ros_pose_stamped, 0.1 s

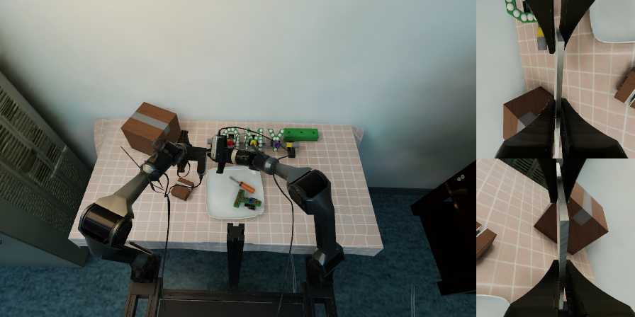R 392 112 158, 39 84 -37, 78 -9 61, 4. L 365 176 202, 61 -6 -79, -79 9 -61, 4. Camera -190 -1 1019, 54 -1 -84, 1 -100 2
right_pose: {position: {x: 0.3919, y: 0.1115, z: 0.1585}, orientation: {x: -0.495, y: -0.663, z: -0.549, w: 0.115}}
right_gripper: {position: 0.0038}
left_pose: {position: {x: 0.3654, y: 0.1757, z: 0.2023}, orientation: {x: -0.629, y: 0.707, z: -0.239, w: 0.218}}
left_gripper: {position: 0.0040}

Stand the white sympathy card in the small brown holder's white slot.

right_pose: {position: {x: 0.3921, y: 0.1116, z: 0.1586}, orientation: {x: -0.495, y: -0.663, z: -0.550, w: 0.115}}
right_gripper: {position: 0.0000}
left_pose: {position: {x: 0.3655, y: 0.1758, z: 0.2025}, orientation: {x: -0.629, y: 0.707, z: -0.239, w: 0.219}}
left_gripper: {position: 0.0000}
